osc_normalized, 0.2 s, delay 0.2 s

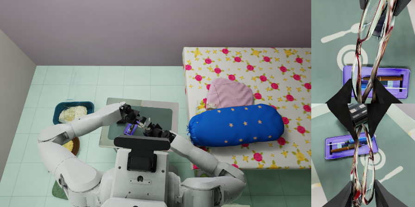R 383 21 105, 40 65 -64, 85 -52 0, 30. L 433 104 95, -9 -30 -95, -94 33 -2, 28. Camera 34 -45 1362, 40 2 -92, 7 -100 1

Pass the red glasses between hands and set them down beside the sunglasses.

[0.000, 0.000, 0.000, 0.000, 0.000, 0.000, 0.47, -0.005, 0.001, -0.002, 0.000, 0.000, 0.000, -0.25]
